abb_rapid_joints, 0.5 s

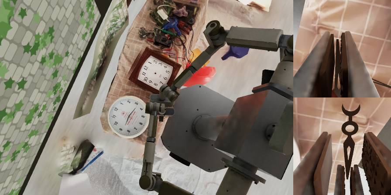R joints -36 92 -68 -110 -67 -45, 370 48 102, -16 26 -95, -91 -42 4, 23. L joints 33 81 -75 118 -79 -4, 353 82 103, -6 2 -100, 91 42 -5, 5. Camera 410 182 1496, 6 -11 -99, -88 -48 0
T_ROB_R: MoveAbsJ [-35.9,92.2,-67.7,-109.7,-67.2,-45.3], vmax, fine, tool0;
T_ROB_R: g_MoveTo 22.9;
T_ROB_L: MoveAbsJ [33.5,80.9,-74.7,118.0,-79.5,-3.7], vmax, fine, tool0;
T_ROB_L: g_MoveTo 4.9;

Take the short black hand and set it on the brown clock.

T_ROB_R: MoveAbsJ [-36.2,92.2,-67.7,-109.7,-67.1,-45.3], vmax, fine, tool0;
T_ROB_R: g_MoveTo 17.4;
T_ROB_L: g_MoveTo 2.0;
